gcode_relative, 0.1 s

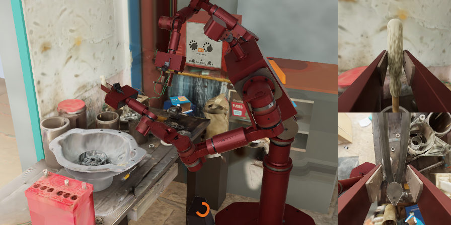R 394 -121 285, 19 36 -91, 87 -48 -1, 34. L 671 -25 300, 81 -54 24, -56 -83 1, 21. Camera 295 1782 1090, 4 -89 -45, -100 -4 0

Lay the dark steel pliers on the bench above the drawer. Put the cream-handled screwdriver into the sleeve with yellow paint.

T1 G91 G1 X-0.7 Y3.9 Z-3.3 A0.0 B-0.5 C0.4 S0.0
T2 G91 G1 X-0.4 Y-0.6 Z-5.7 A0.4 B0.2 C0.1 S0.0
